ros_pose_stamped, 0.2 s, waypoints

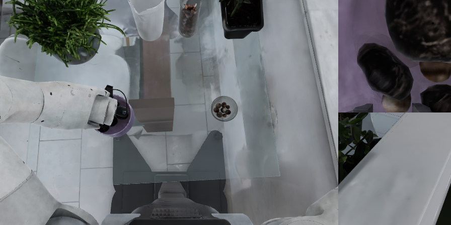R 563 -500 409, 72 41 -56, 50 -87 1, 79. L 371 256 46, 27 16 -95, -94 27 -22, 25. Camera 157 12 855, 22 0 -97, 0 -100 0
right_pose: {position: {x: 0.5632, y: -0.5000, z: 0.4087}, orientation: {x: -0.852, y: -0.231, z: -0.455, w: 0.117}}
right_gripper: {position: 0.0795}
left_pose: {position: {x: 0.3708, y: 0.2565, z: 0.0461}, orientation: {x: -0.602, y: 0.783, z: -0.019, w: 0.157}}
left_gripper: {position: 0.0249}

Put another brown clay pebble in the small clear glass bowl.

right_gripper: {position: 0.0796}
left_pose: {position: {x: 0.3718, y: 0.2571, z: 0.0401}, orientation: {x: -0.602, y: 0.782, z: -0.019, w: 0.158}}
left_gripper: {position: 0.0246}
